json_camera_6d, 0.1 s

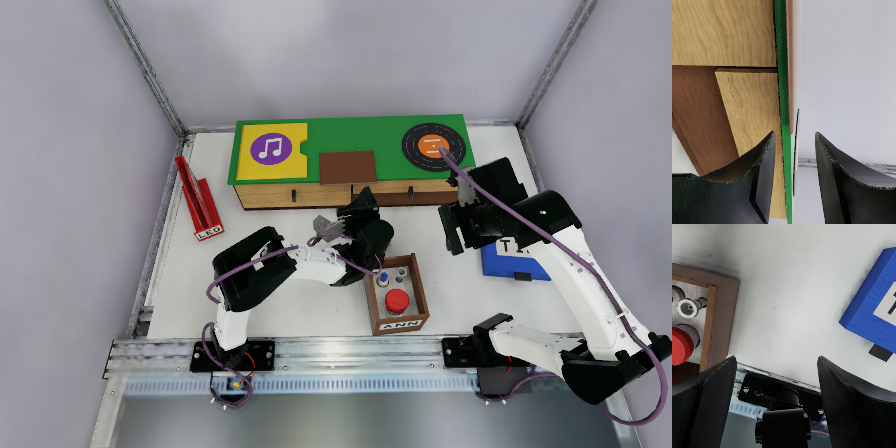R 272 31 805, -15 4 99, 94 -32 16, 65. L 71 -72 944, -23 -80 56, -2 -57 -82, 31. Camera 956, -2 -50 -87
{"right": {"position": [0.272, 0.031, 0.805], "rotation": [-0.319, -0.948, -0.015, 0.935, -0.317, 0.158], "gripper": 0.065}, "left": {"position": [0.071, -0.072, 0.944], "rotation": [-0.974, 0.199, -0.109, -0.024, -0.567, -0.823], "gripper": 0.031}}

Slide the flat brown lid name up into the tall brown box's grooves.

{"right": {"position": [0.272, 0.031, 0.805], "rotation": [-0.320, -0.947, -0.014, 0.935, -0.318, 0.158], "gripper": 0.064}, "left": {"position": [0.071, -0.072, 0.944], "rotation": [-0.974, 0.199, -0.109, -0.024, -0.567, -0.823], "gripper": 0.030}}
